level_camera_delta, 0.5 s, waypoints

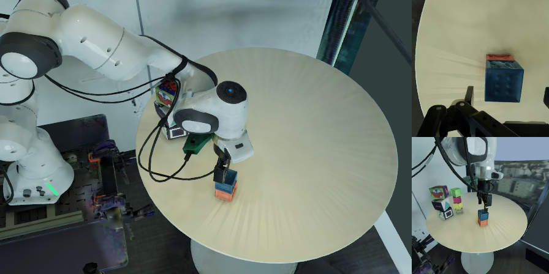R 57 1074 644, -1 100 -1, 34 1 94, 88. Camera 1216, 0 81 58, 100 0 0

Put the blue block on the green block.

R507555497502502500499
